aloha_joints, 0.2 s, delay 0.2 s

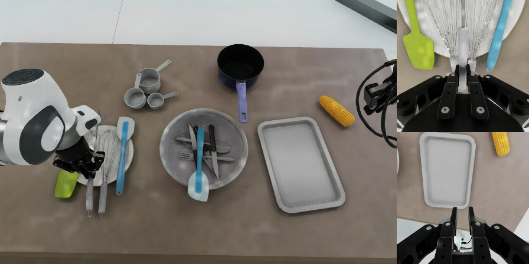R joints 15 -21 -11 -120 -5 100 -7, 450 -385 314, 0 0 -100, 24 -97 0, 20. L joints 16 -19 -32 -147 -16 118 -7, 351 310 87, -24 -4 -97, 10 -99 1, 14. Camera 143 -4 790, 45 1 -89, 3 -100 0
[0.281, -0.335, -0.561, -2.560, -0.277, 2.054, -0.122, 0.16, 0.266, -0.369, -0.194, -2.094, -0.083, 1.743, -0.128, 0.23]

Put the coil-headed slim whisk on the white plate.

[0.288, -0.265, -0.590, -2.609, -0.268, 2.184, -0.171, 0.00, 0.266, -0.369, -0.194, -2.094, -0.083, 1.743, -0.128, 0.23]
